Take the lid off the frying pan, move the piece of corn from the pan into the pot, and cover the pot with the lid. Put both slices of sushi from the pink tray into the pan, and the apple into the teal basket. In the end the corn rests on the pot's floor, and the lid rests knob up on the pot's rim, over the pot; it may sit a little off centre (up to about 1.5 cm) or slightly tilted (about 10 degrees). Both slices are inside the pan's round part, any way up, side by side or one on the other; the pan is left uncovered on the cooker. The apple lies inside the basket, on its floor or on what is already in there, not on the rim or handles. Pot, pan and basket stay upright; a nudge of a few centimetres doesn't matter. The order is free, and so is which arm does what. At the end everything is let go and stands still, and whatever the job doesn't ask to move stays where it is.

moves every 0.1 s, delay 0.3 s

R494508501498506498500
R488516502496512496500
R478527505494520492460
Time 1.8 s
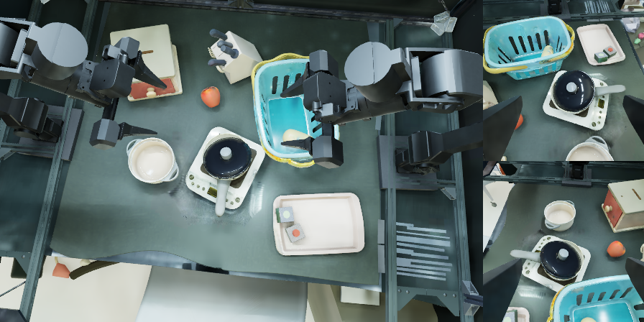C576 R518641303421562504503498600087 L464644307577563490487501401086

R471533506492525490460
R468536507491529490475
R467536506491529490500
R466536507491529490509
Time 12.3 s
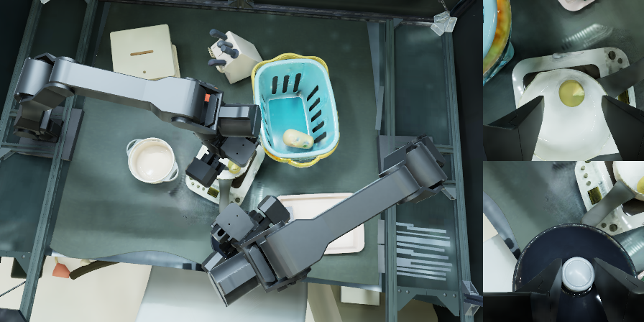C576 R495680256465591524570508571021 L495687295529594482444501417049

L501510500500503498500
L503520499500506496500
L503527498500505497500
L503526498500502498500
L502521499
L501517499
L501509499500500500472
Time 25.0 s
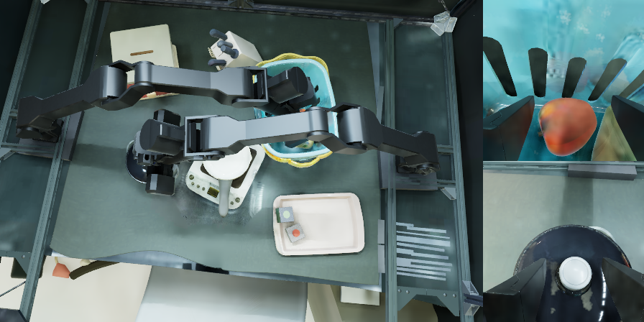C576 R443694298428569506506498600047 L545703327571570503516487402056

L501475499508497494500
L500474502508498495500
L495472507507499497500
L491470512506499498500
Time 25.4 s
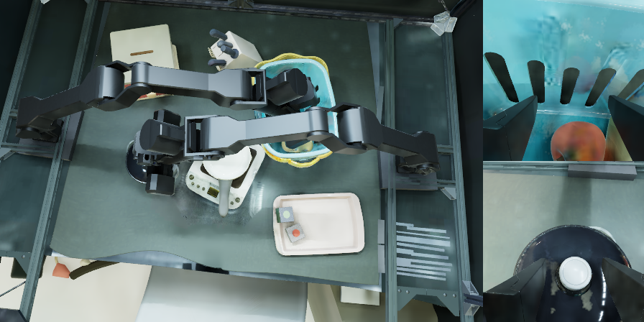C576 R443694298428569506506498600047 L546698326574567508517492402060

R504489498502496500505 L479467525503501501500
R509478495503493499505 L470464536501504505500
R529480485507481496500 L464464543498506508500
R547489475511471493500 L462465543496506508500
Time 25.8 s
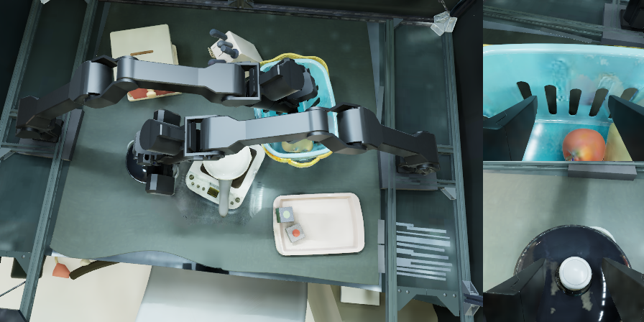C576 R443693298428569506505497600048 L542685331576563515518501402060

R557502469513465492500 L469469535494499504500
R559508469513465491500 L476472526493493501500
R560509469513465491500 L489484511495495500500
R560509469513466491500 L496494504
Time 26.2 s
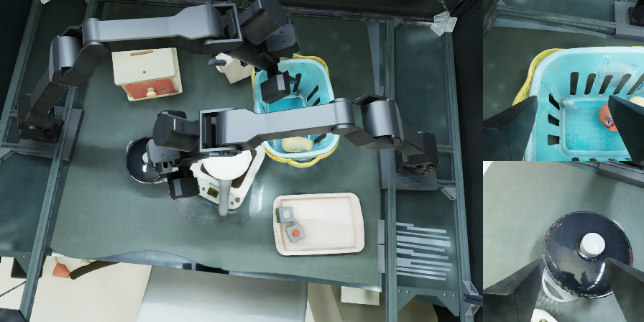C576 R459687290434574490470486594052 L528670348571570507513497401060

R560508469513466491500
R561509469513465491500 L500502499
R561509470513465491500
R560509470512465492500 L500502499
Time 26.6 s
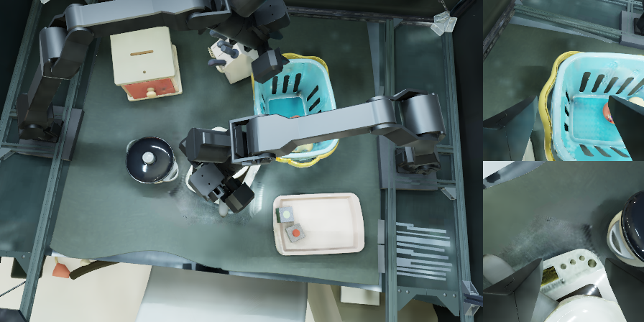C576 R484690278452584475428479566052 L525666351571570508518492402060

R561508470512465492500
R561509471513465492500
R560510472513466492500
R558511472512466492500
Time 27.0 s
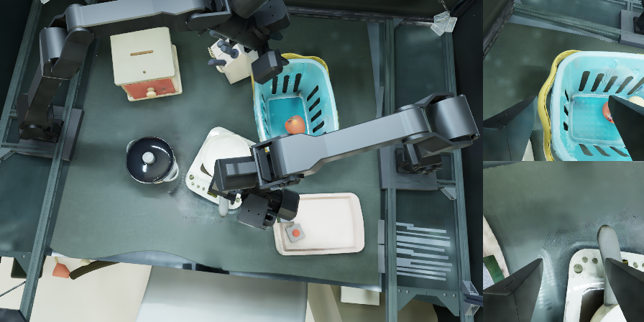C576 R509693267476593472404481520052 L525666351571570508518492402060

R544519479510471493500
R530525486509476495500
R514518496505488497500
R505506499502496499500
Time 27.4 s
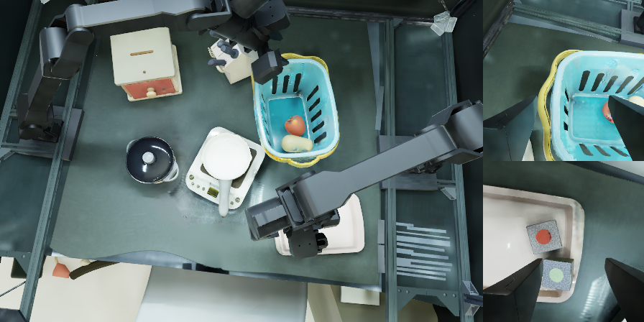C576 R532698257498598480404492472052 L525666351571570508518492402060

hold
hold
hold
hold
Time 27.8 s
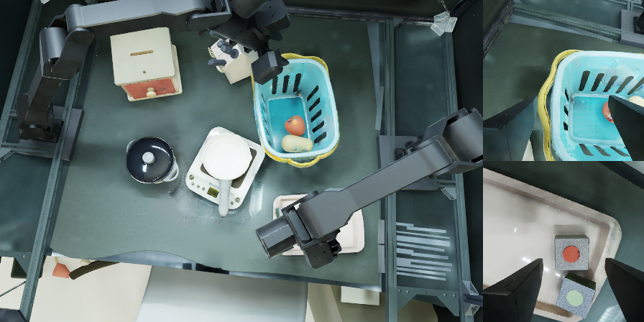C576 R536702256502599485408496461052 L525666351571570508518492402060

hold
R500509500499501500500
R499518500498501500500
R499522500
R499521500499501500500
R500517500
R500515500
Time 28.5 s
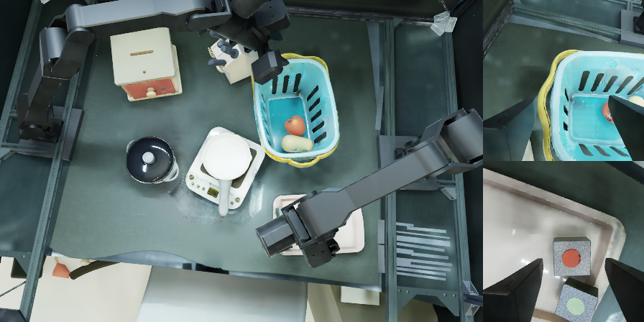C576 R535707256501599483407495463052 L525666351571570508518492402060

R500508500499500500474
R500504500499500500474
R500501500500500500488
R500501500500499500493
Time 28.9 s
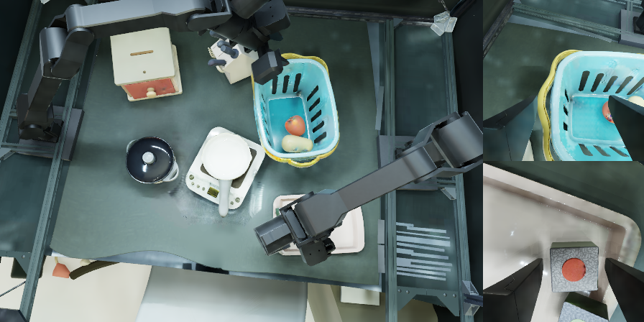C576 R535713256501598483407495463037 L525666351571570508518492402060

R499500500500499500493
R500500500500500500493
R502488496498507494490
R504476492495514488490
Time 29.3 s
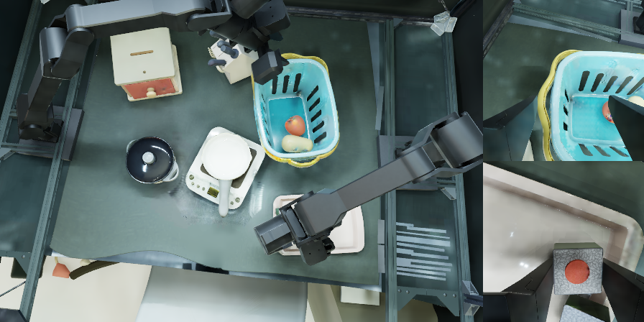C576 R535713256501598482407494463033 L525666351571570508518492402060

R497463498494525486490
R491458506496531487504
R474465526502534498500
R463475542509533508500
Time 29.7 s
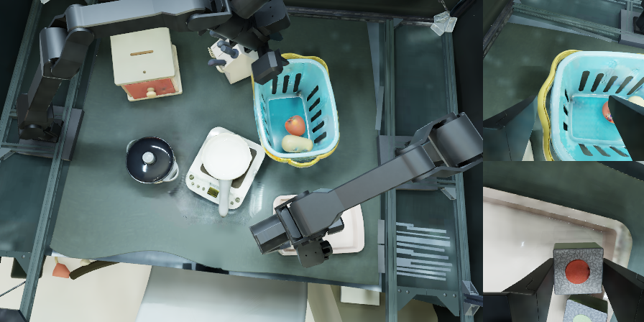C576 R535705254510597477402505480032 L525666351571570508518492402060

R455485552513532513490
R453488554512531513490
R453490554507531510490
R452490554503532508504
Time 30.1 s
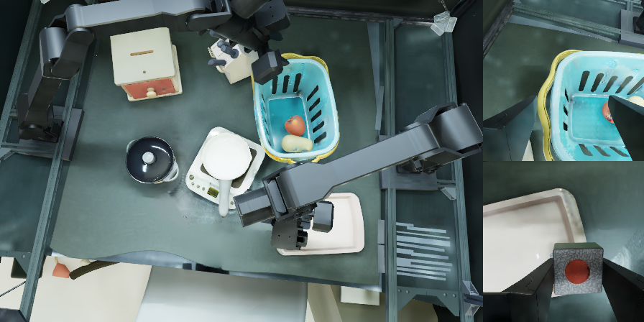C576 R521694268494599485404499527033 L525666351571570508518492402060

R451491552497533505500
R451492551493535503500
R458499537491531497490
R465506522491526492490
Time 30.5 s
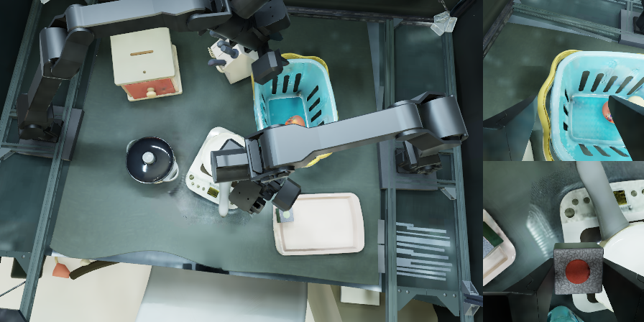C576 R504691286480598496421486560032 L525666351571570508518492402060

R481506507494513494490
R495502502498504497504
hold
hold
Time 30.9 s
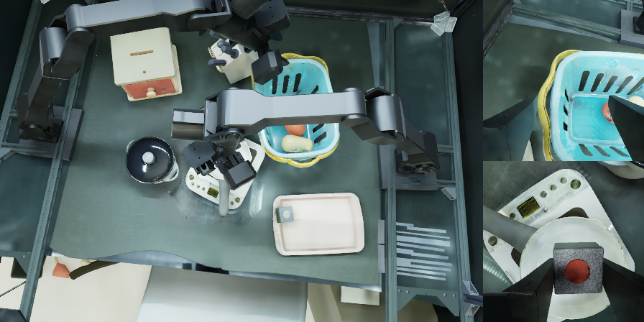C576 R487692298485599494454498589032 L525666351571570508518492402060

R500500500500500500490
hold
hold
R499508501501506500504
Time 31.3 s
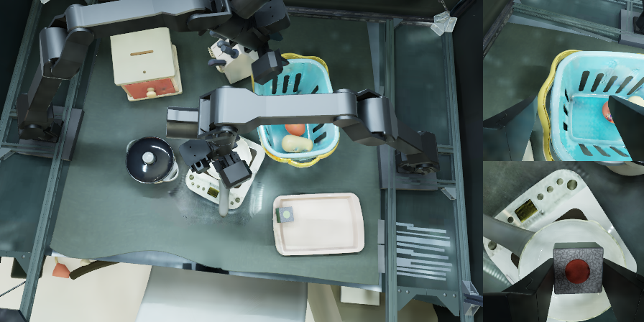C576 R487692298484599494452498588033 L525666351571570508518492402060

R499516502501513500500
R499521502501513500500
R499521501501508500490
R499517500
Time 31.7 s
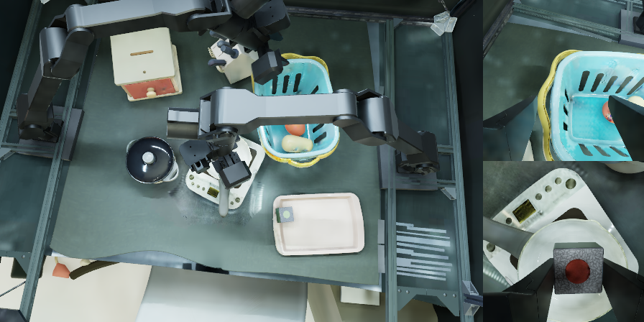C576 R487695299484599496460497591032 L525666351571570508518492402060

R499514500
R500508500500500500520
R500504501500500500520
R500501500500500500514
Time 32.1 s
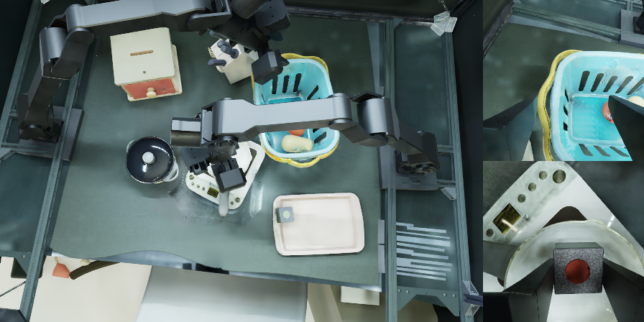C576 R486702299484599498466496594032 L525666351571570508518492402060

hold
R501490500500495500500
R501479500501490501500
R509469494502481504500
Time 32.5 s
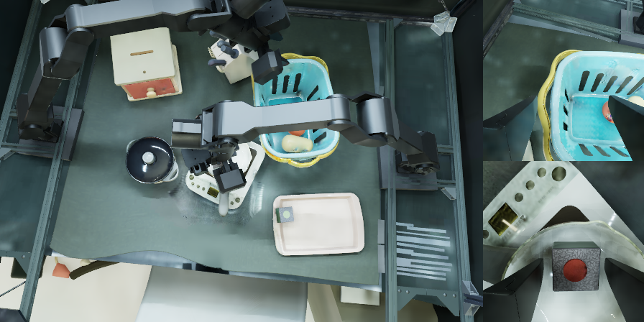C576 R486703299484599498466496594051 L525666351571570508518492402060

R517465489503474506500
R531478478504470508500
R542492470504470509500
R549505464505471509500
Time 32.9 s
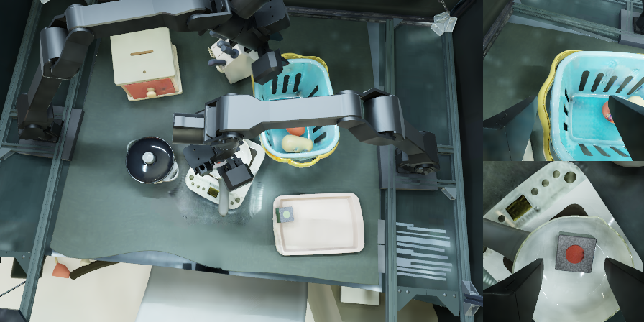C576 R489694298481598497450493586051 L525666351571570508518492402060

R550507465506472510500
R550508465508472510500
R550508465509472510500
R547510465509470510500
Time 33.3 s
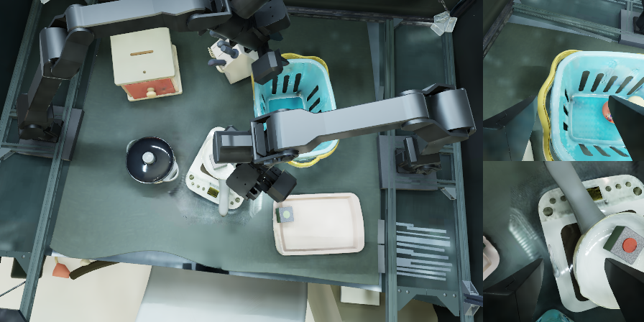C576 R509691284470595491419479554051 L525666351571570508518492402060

R544514467509469508500
R527519474507471502500
R512523481505474497500
R502514491502485497500
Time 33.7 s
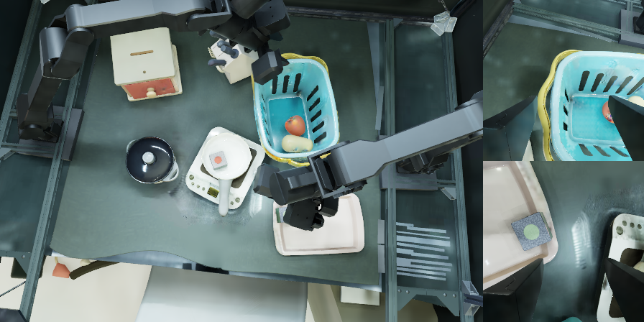C576 R526695273462592488408465520051 L525666351571570508518492402060

R501506497500495499500
hold
hold
hold
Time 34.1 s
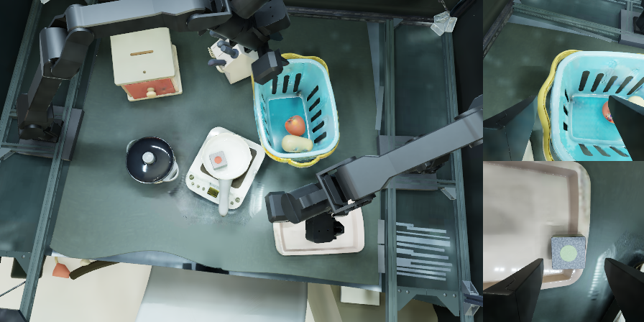C576 R531701267467593482407465491051 L525666351571570508518492402060

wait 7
R498508499
R495517499501500500500
R495521499
R494520500
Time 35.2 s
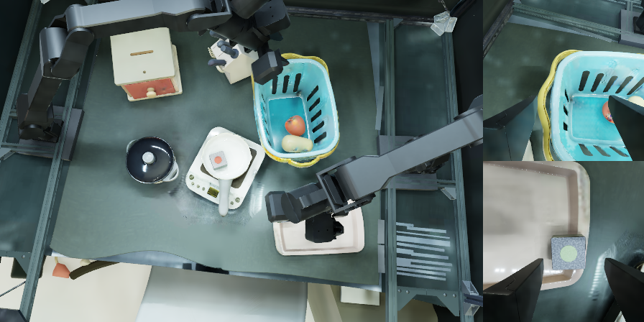C576 R531702267467593482407465491051 L525666351571570508518492402060

R495517500
R496514500
R498509501501500499474
R499504500501500500474
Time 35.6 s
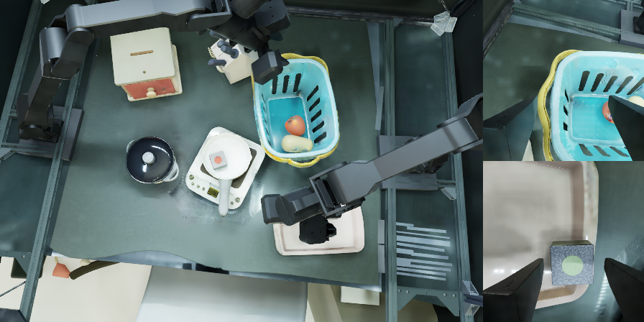C576 R529710267467593483407465491051 L525666351571570508518492402060

R500501500500500500488
R500500500500500500493
R500500501500500500493
R500500501500500500493
